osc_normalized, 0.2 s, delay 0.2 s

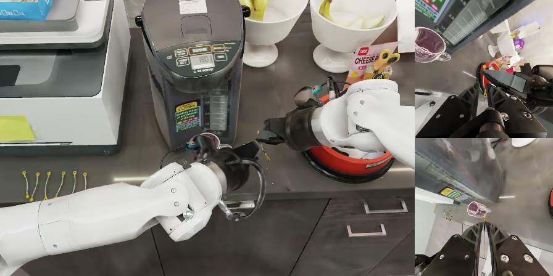R 504 -126 153, 38 56 -74, 15 -83 -54, 1. L 459 -106 165, 63 -60 -49, 9 -57 82, 13. Camera 17 12 869, 57 -3 -82, -6 -100 0

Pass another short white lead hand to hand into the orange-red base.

[0.041, -0.069, -0.002, -0.074, -0.034, 0.036, 1.00, 0.011, 0.105, -0.004, 0.045, 0.001, -0.007, 0.71]
